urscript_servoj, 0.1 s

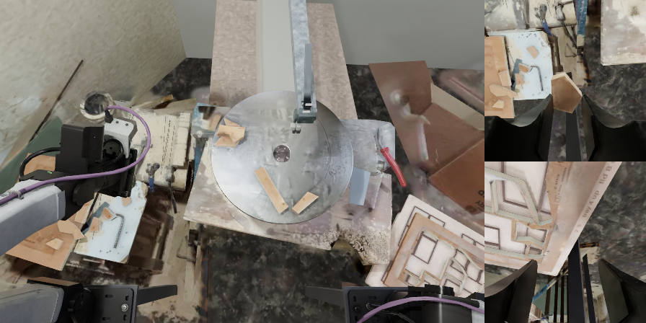R joints -98 156 66 2 0 5, -39 -600 -251, 0 -3 -100, -97 23 -1, 70. L joints -9 84 29 -6 4 6, 265 262 -2, 47 -13 -87, -27 -96 1, 32. Camera 55 1 738, 32 0 -95, 1 -100 0
servoj([-1.7167, 2.7264, 1.1516, 0.0323, -0.0038, 0.0829]) # right
rq_move(49) # right
servoj([-0.1527, 1.4692, 0.5066, -0.1069, 0.0635, 0.0993]) # left
rq_move(162) # left

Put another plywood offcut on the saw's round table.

rq_move(48) # right
servoj([-0.3924, 1.4371, 0.7534, -0.4336, -0.0059, -0.0218]) # left
rq_move(209) # left
